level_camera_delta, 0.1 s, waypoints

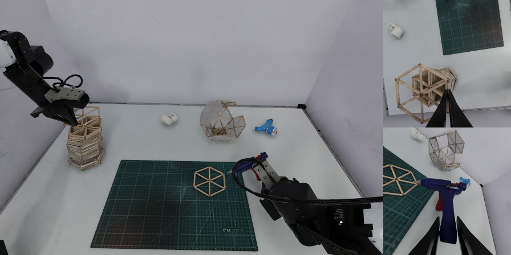R 229 486 329, -4 45 89, 80 -53 30, 30. L -350 394 470, 40 91 2, -16 8 -98, 4. Camera 589, 1 65 76, 100 -2 0

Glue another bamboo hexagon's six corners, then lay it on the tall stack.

R500500501500500500470 L485534506496501499497
